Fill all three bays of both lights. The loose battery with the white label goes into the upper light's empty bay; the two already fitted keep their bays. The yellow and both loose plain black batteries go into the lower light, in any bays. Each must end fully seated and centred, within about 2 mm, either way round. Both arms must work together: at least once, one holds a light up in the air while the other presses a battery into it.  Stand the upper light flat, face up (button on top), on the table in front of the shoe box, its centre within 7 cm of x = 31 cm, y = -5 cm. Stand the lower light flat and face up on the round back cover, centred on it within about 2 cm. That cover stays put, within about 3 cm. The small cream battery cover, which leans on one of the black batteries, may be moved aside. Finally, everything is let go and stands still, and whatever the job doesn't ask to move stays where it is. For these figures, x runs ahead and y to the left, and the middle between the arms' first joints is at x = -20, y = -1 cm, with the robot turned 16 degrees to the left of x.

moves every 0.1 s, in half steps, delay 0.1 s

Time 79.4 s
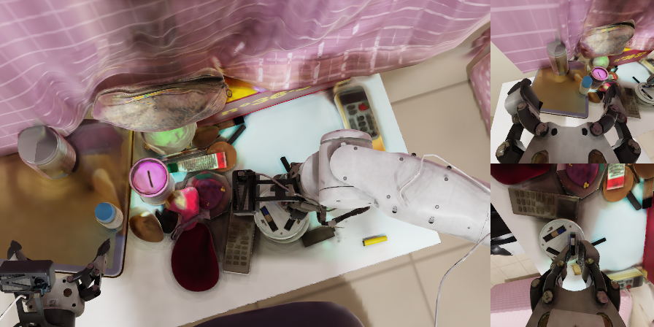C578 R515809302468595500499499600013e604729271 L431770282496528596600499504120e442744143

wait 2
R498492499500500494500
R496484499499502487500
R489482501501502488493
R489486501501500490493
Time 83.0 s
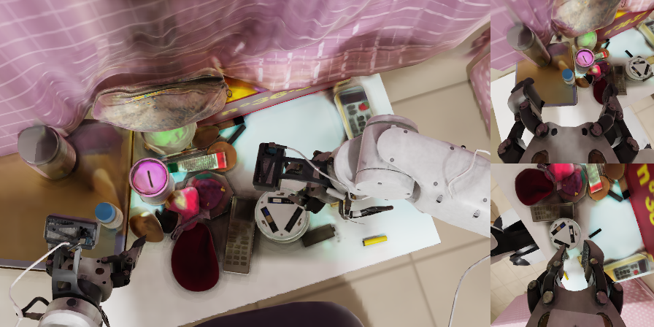C578 R520792304449586499520513597035e617722263 L448773285510564577599505484114e434756164

R526442513494524530513 L554494523472520505500
R526442511492522529520 L554494525471520507500
R526442511492522531514 L555494525473518507500
R526442513494524531520 L558496524476518506500e309422665
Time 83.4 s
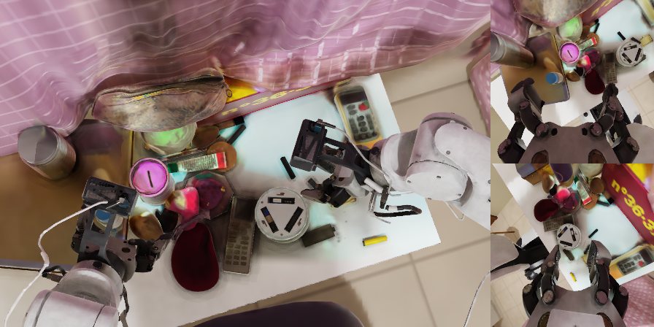C578 R524783305433574504530523592056e625717255 L458774287516578560596502472114e429760185

R526442511494522531513 L544506520476520512500e325390669
R526444511492520529519 L542514520484516512500
R526446513493522527513 L556518517492514508500
R514464508495514517508 L547516504494510500500e502486546
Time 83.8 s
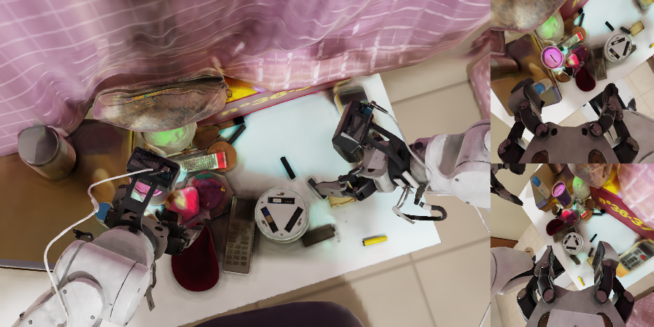C578 R529771308419558512539536585080e632710246 L469775291519587546592501461114e405748211

R514470504496510515514 L543520501500508500500
R513458506496514522512 L551530501504508499500
R517462507495516519507 L561532496503508497500
R514464504495514519521 L557536495505506497500e508498517
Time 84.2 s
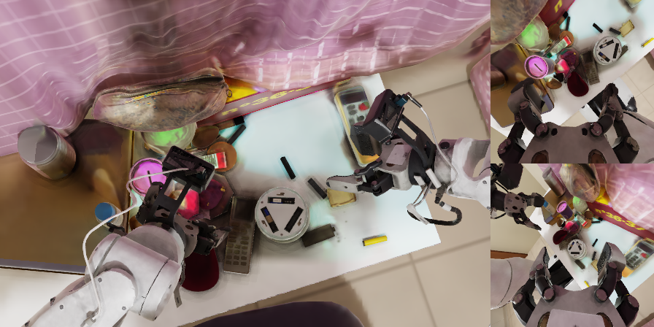C578 R533764310414547519542545579095e634706241 L479780292522586545590500455114e408748216

R513462506495512519520 L562538494507506496500e506498516
R515462506495514519512 L560540493507508496500
R510476503499508512500 L538524496503506497500
R506482500497506510500 L538528496503506497500
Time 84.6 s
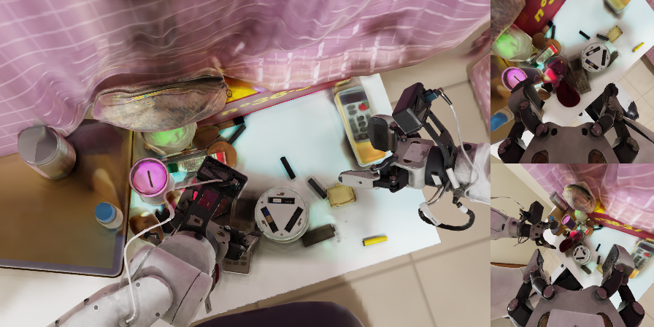C578 R536757311410536526543554573115e636702237 L492787291527583548587499451114e412750218

R506476502497508512500 L551536501509506496500
R508474502496508514500 L561546496507506496500
R504482501500504508500 L555544496505506495500e527516499
R500492500 L546538500505506495500
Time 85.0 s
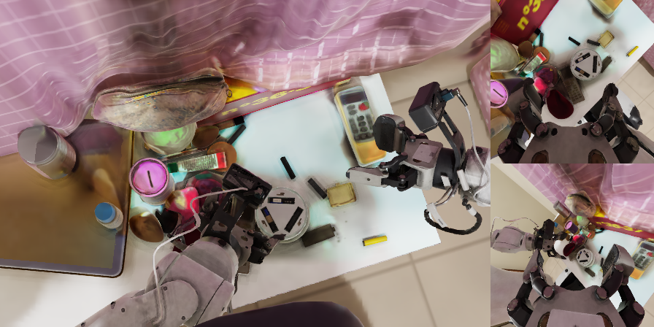C578 R538754312409529530542558569115e637700235 L503794292532578553585500448114e417753217

R496494499 L535532501505506497500
R496496499 L529526499504504499500
R498494499 L515516498
R498494499 L513514499501502498500
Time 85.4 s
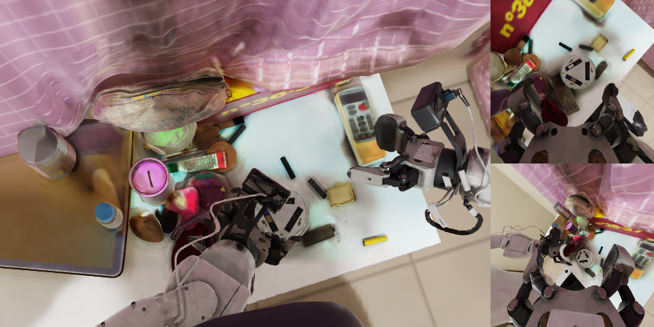C578 R538754312409529530542558569115e637700235 L508798292535576555584500446114e420754217

R498494499 L514514504
R498496501 L515516500502502499500
L513512499
L511514499
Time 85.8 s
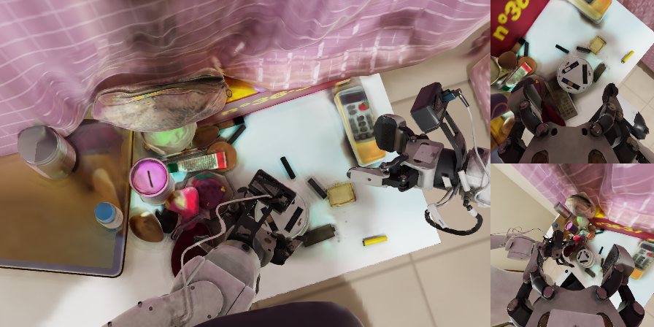C578 R537754311409529530542558570115e637700235 L510801293536575556583500445114e421755217

L512512501502502499500
L512512501
L506510500
L504504499
